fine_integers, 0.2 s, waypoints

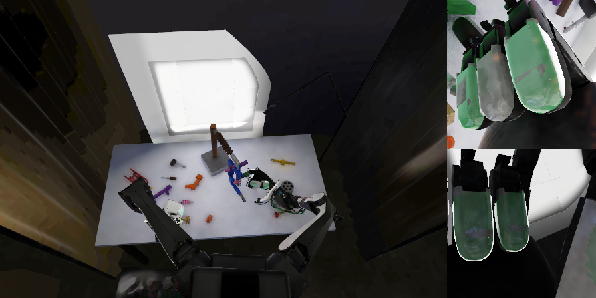R 398 -66 182, 0 43 90, -85 -48 22, 36, tips 44 107 75, 49 46 80, 24 79 11, 36 79 -5, 51 78 -21. L 243 321 20, 0 0 -100, 100 -1 0, 43, tips 20 -110 69, 21 -40 72, 16 -78 7, 32 -76 -5, 50 -74 -17. Camera -192 45 1306, 56 2 -83, 3 -100 0
39803,-6562,18153,-2632,4659,20830,3604,4418,10735,7464,4932,4569,7976,2428,7890,1074,3609,7906,-546,5076,7768,-2072,24254,32073,1979,22338,22084,-98,4287,1960,-11012,6898,2128,-3961,7227,1593,-7756,705,3237,-7641,-524,4955,-7435,-1747

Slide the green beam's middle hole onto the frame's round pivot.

39795,-6556,18170,-2628,4656,20826,4169,4424,10687,7453,4933,4621,7960,2428,7890,1074,3610,7906,-545,5076,7768,-2072,24233,31947,1265,22337,22069,-125,3551,1975,-10892,6881,2129,-3967,7226,1593,-7756,704,3237,-7641,-524,4955,-7435,-1747
